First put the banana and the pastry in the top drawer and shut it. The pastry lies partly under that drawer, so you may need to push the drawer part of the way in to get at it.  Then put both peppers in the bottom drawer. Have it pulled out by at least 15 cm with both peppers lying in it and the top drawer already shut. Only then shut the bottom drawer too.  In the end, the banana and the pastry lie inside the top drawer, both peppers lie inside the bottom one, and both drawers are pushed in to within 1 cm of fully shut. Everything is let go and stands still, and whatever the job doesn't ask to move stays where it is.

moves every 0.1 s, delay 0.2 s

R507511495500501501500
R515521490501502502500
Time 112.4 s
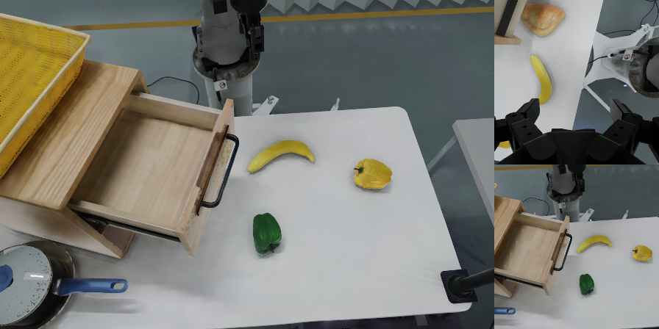C562 R501642401501600501472499596085e466560513

R526538483502502502500
R531545479502503502500
R532547477500503501500
R533546477500503500500
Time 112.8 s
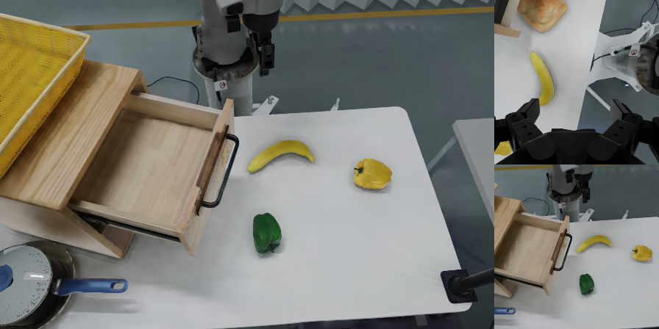C562 R509656396498600503475496597085e471556501

R532545477499503499500
R531546476499504499500
R530548478498504499500
R529550481498503499500
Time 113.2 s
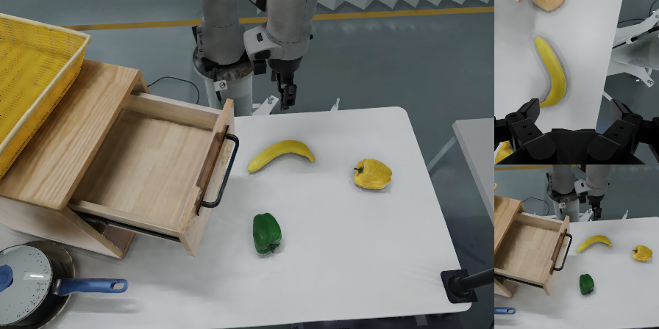C562 R521673389498600503479497598085e479552482

R520544488
R512537493499501499500
R503517496
R501504498
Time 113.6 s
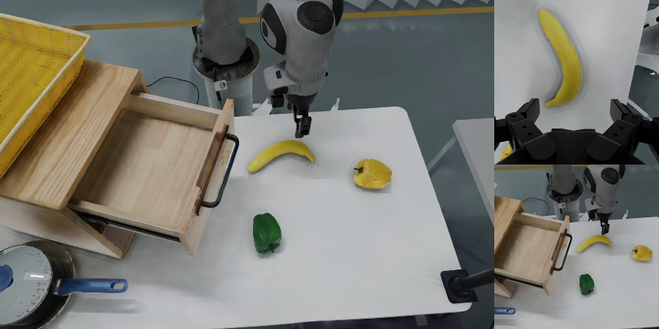C562 R532694383500600501483499598085e487555461

R499498499
hold
hold
hold
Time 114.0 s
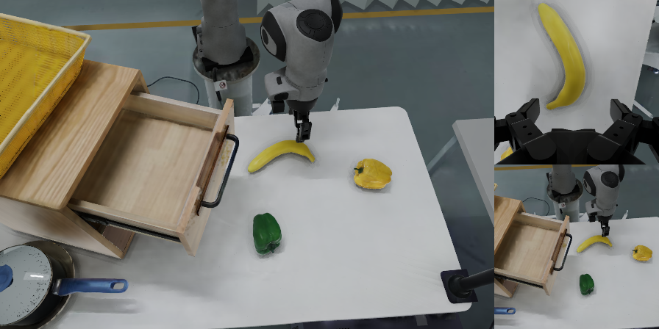C562 R532695382501600500483500599085e488556458

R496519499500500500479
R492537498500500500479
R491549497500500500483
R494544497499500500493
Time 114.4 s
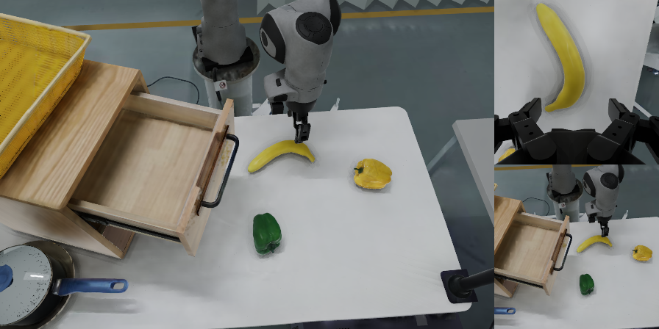C562 R530702382500600501483499599071e489557454

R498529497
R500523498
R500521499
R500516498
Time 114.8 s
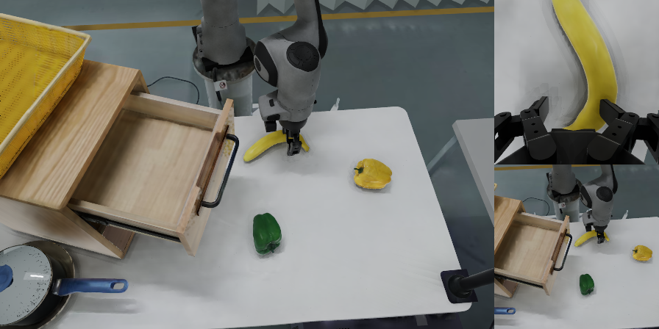C562 R528715382500600500483500599064e493563443

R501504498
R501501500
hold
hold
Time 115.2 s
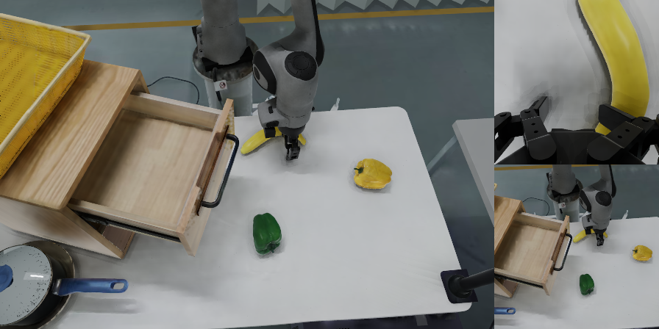C562 R528720381500600500483500599064e494565440

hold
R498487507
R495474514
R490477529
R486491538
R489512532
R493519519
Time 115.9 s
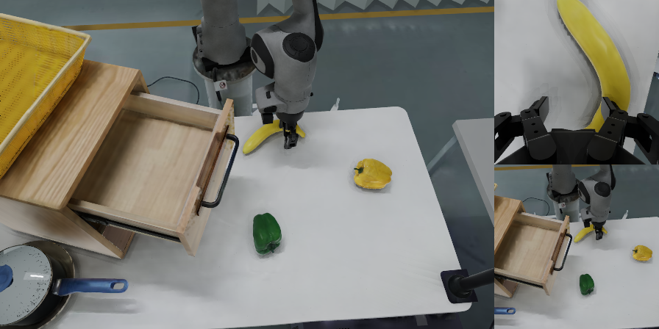C562 R525713391500600500483500598064e492560447

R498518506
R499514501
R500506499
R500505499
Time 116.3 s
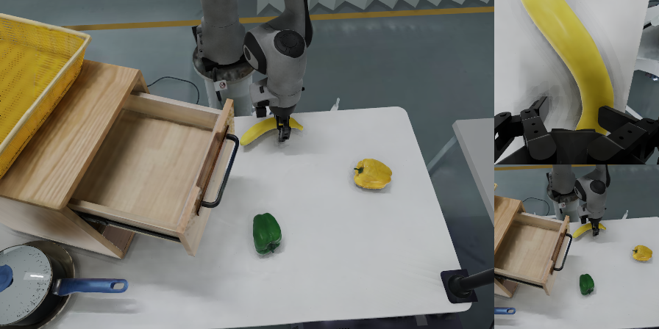C562 R523718396500600500483500599064e492561446

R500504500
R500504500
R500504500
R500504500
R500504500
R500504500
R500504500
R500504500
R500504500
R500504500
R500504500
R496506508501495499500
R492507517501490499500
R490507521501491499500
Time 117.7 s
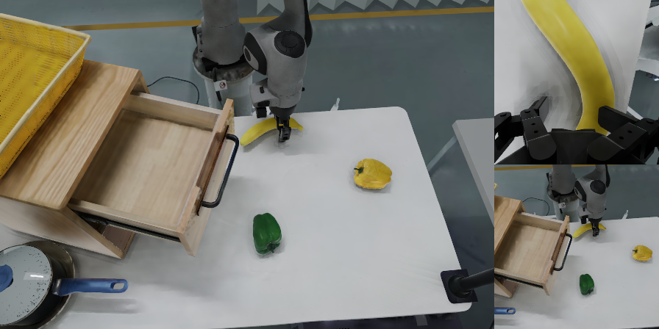C562 R523719396500600499481501598064e492561446

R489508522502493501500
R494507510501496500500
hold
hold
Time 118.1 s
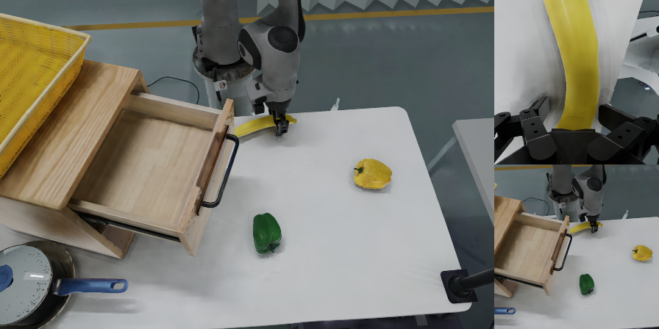C562 R520721402501600500470500595064e491561446

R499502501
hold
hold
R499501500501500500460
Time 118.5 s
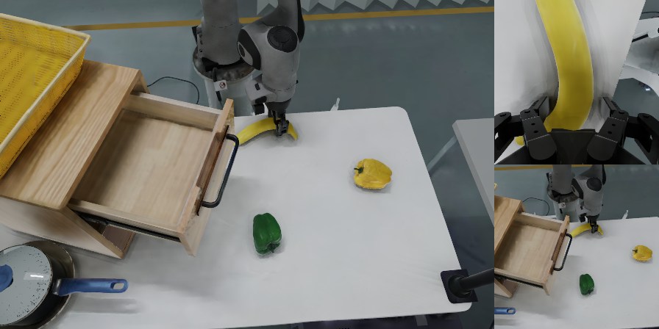C562 R520721402501600500470500595064e491561446

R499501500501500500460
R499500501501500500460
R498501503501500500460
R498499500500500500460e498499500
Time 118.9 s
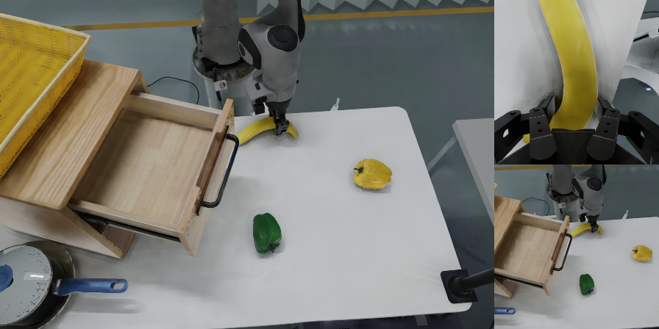C562 R520720402501600500470500595045e491560447

R498500500501500500464
R497487494501503500464
R496474488501505501465
R493454476500510502490
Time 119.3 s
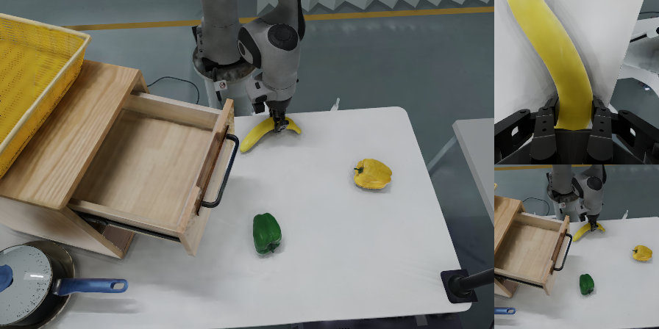C562 R519718402501600501472499596035e489559451

R491446470501516502490
R489442469503518501490
R489442472504518500490
R491440478504518499490
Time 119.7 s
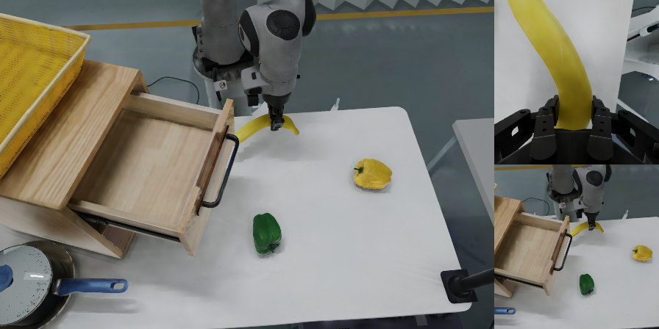C562 R516697390499600502493498600035e484554465

R492438482504518498490
R493437484505518497490
R493437484506518496490
R492438482507518494490
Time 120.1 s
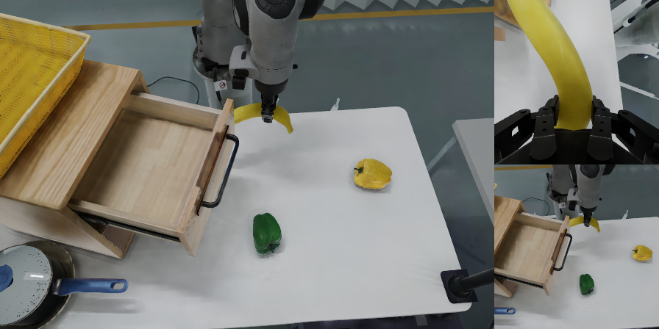C562 R513675382502600506517494598035e481552475

R490439481507519493490
R484444475508519493490
R480448470510518493490
R471459462510518492490
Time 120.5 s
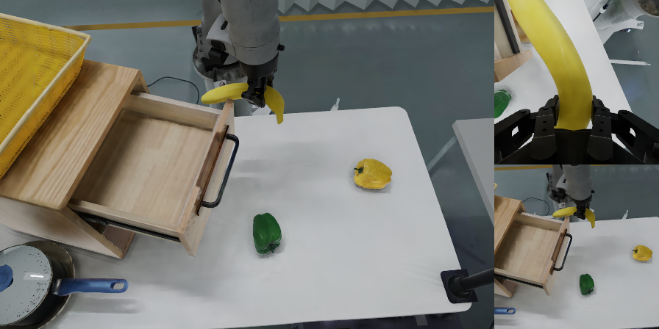C562 R508647372515598513546481587035e479552475

R465465459509518492490
R458477460506516492490
R457484460504513492490
R455504461498509493490
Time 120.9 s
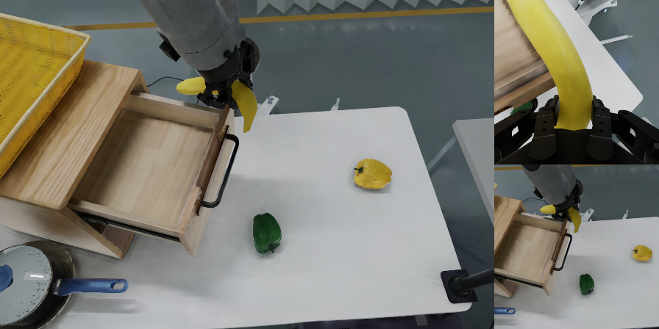C562 R493633356529594519565466568035e476554462

R456519462494506494490
R458532468490497500490
R459536471488488505490
R463535473488478511490
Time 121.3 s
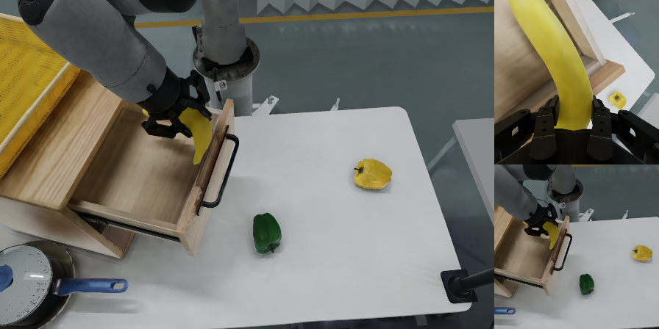C562 R473640340537592510567466566035e473558449

R465535476488471514490
R472529479490469515490
R479526482492469515490
R486521486495475512490
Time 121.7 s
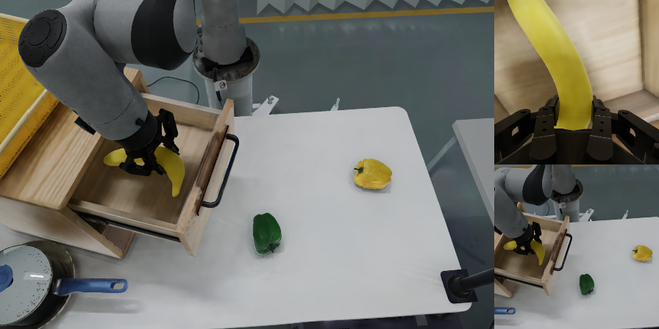C562 R460653330519598505545487588035e472561442

R491518488496482508490
R494514494498489504490
R497511497499494502490
R500505499
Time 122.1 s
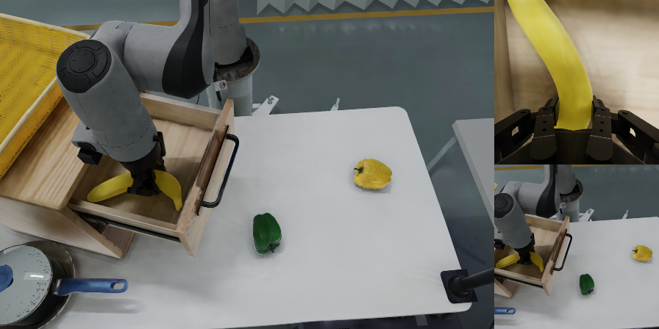C562 R454663324501600500513499599035e472564438

hold
R500498500
R500498500
hold
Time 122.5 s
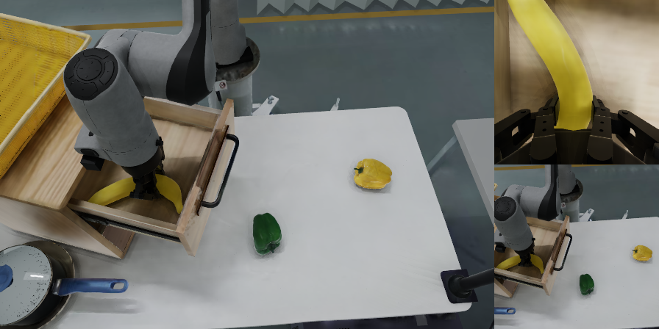C562 R454664324501600500511500599035e472564437

hold
hold
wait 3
R501500500500500500517
R501500500500500500517
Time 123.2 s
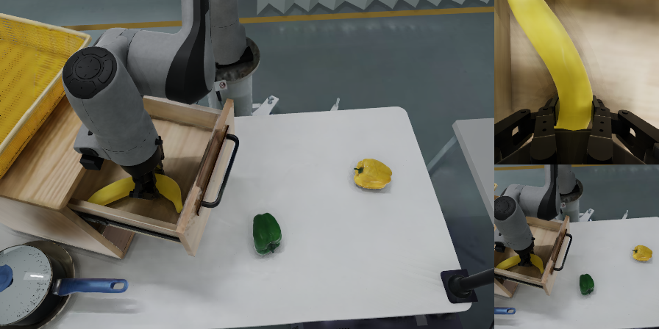C562 R454664324501600500511500599035e472564437

R500499500500500500517
R500499500500500500510
R501485498500502501500
R503471495500503501500
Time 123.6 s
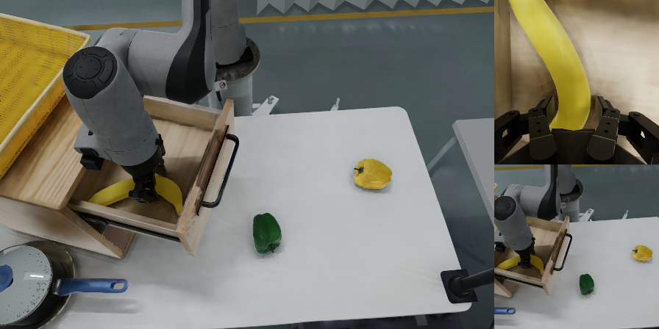C562 R454664324501600500511500599052e472564437

R510452486499510503500
R516445479498516505500
R532454478500513509500
R544467483503509511500
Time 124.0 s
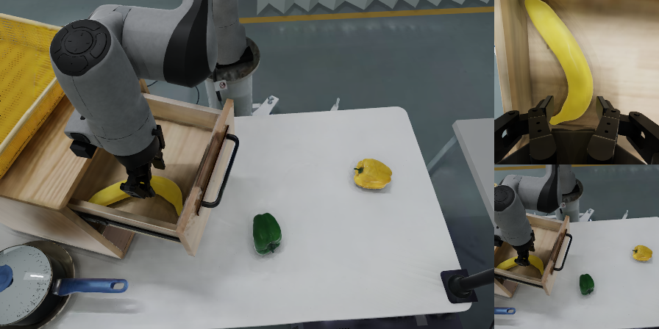C562 R456650320499600498522502598052e474564438

R556487492507502515500
R560497498509496517500
R559514505507497517500
R555524507505499515500
